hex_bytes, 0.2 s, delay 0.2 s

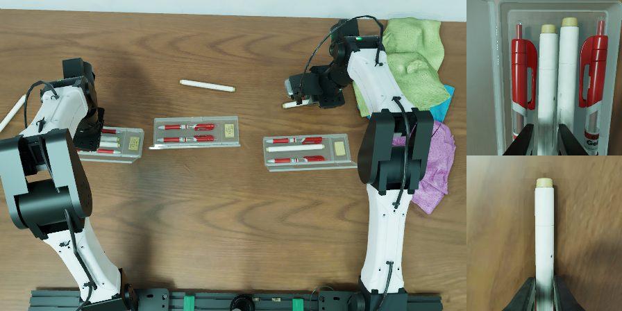R 217 913 458, -27 96 4, -20 -10 97, 12. L -330 900 339, -26 97 -1, 6 2 100, 17. Camera 930, 2 95 32, 100 -2 0

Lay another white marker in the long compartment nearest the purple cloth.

86A7E56EA7FF7FD81CFFF84C8447347A48197E9D3D
